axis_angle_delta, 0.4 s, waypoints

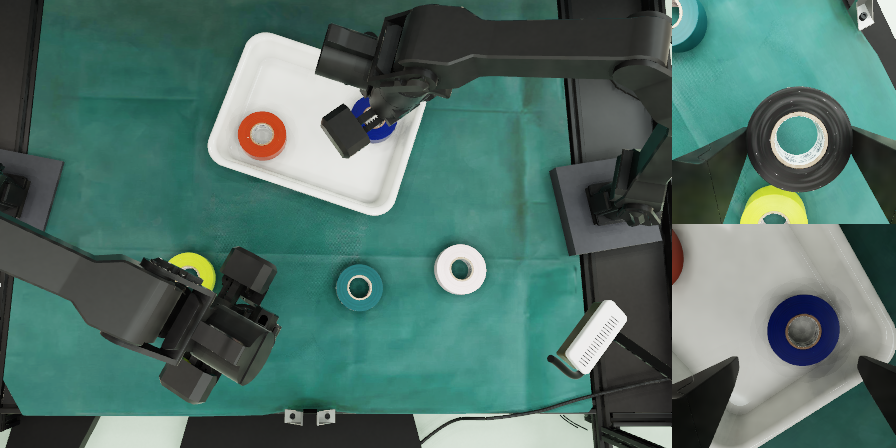R 114 -98 83, 13 7 -99, 60 -80 2, 86. L -192 91 82, -14 -25 -96, -89 46 1, 66. Camera -161 -7 794, 16 -4 -99, 1 -100 4

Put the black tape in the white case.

right position: -0.7 0.0 0.6; rotation: 0.03 0.43 0.90 1.8; gripper: 8.6
left position: 0.6 -0.5 0.7; rotation: 0.04 -0.26 0.96 1.3; gripper: 5.6
